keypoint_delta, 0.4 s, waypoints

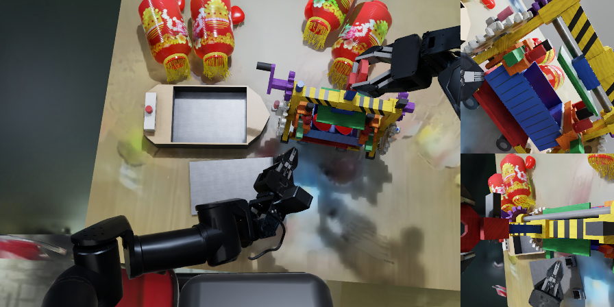R 246 804 350, -68 73 10, -19 -4 -98, 50. L 142 1065 260, 41 26 87, 75 45 -49, 0. Camera 1162, 0 97 24, 100 0 0

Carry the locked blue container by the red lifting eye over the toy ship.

R498490502490495461507499545 L500500500
